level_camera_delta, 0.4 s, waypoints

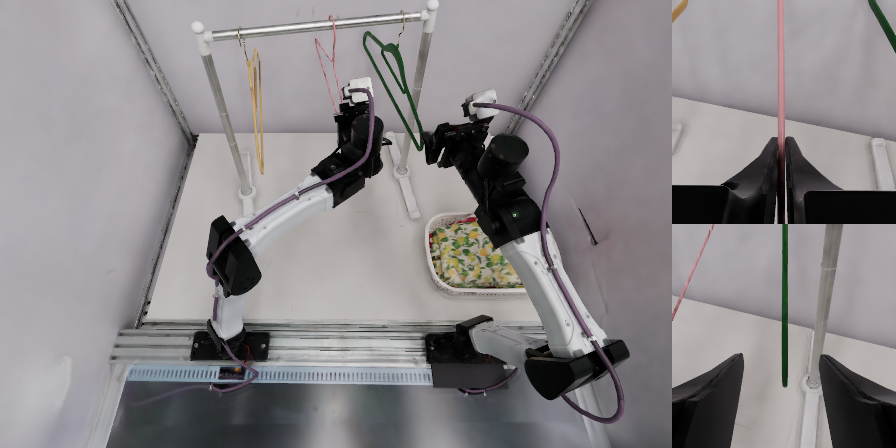R 202 533 519, -30 1 95, 95 1 30, 50. L 11 578 617, -23 1 97, 97 1 23, 4. Camera 960, -1 87 49, 100 2 0

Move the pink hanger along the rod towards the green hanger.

R499499500499501499501 L501501496501499499540
